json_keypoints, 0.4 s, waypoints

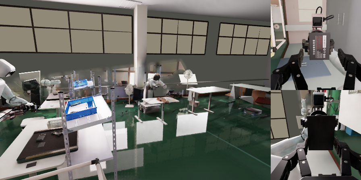R 220 -62 453, -2 99 -17, 1 -17 -99, 52. L 237 -1 442, 18 -97 17, 0 17 99, 67. Camera 898 -1632 938, 32 92 -21, 95 -33 0
{"right": {"points": [222.5, -180.6, 472.8, 220.0, -56.4, 488.1, 220.8, -68.2, 417.6]}, "left": {"points": [216.4, 115.3, 421.3, 237.3, 6.4, 484.6, 237.4, -8.6, 398.8]}}

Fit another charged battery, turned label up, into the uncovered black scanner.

{"right": {"points": [222.1, -180.2, 473.7, 219.4, -57.1, 483.0, 220.2, -66.6, 425.3]}, "left": {"points": [222.4, 72.4, 431.3, 246.5, -36.5, 493.2, 246.8, -50.6, 407.9]}}
